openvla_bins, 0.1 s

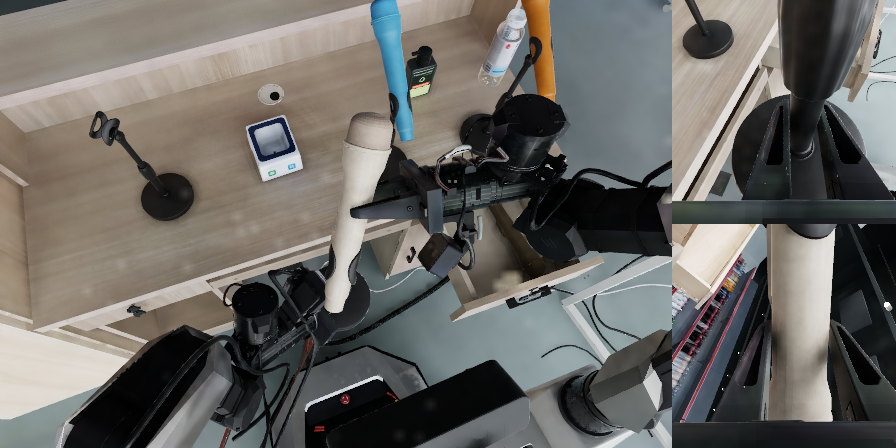R 24 -21 482, -98 18 -6, 13 41 -90, 34. L 8 100 697, 70 -40 59, 64 71 -27, 16. Camera 879, 0 -39 -92

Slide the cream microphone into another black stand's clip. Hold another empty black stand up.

128 128 128 128 127 129 0 128 128 128 128 128 128 0
